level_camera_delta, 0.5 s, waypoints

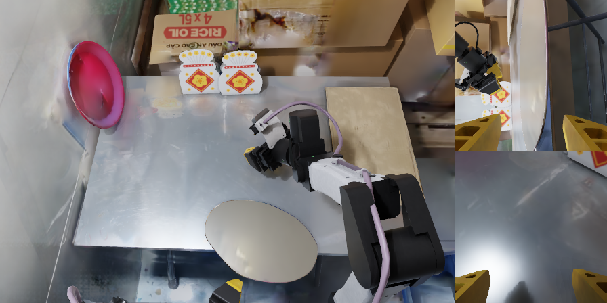R 50 770 417, -55 63 55, 71 1 70, 61. L -11 801 77, 53 23 81, -5 97 -24, 46. Camera 825, -3 89 46, 100 4 0

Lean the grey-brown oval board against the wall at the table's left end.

R500500500500500500499 L526520537504501513499
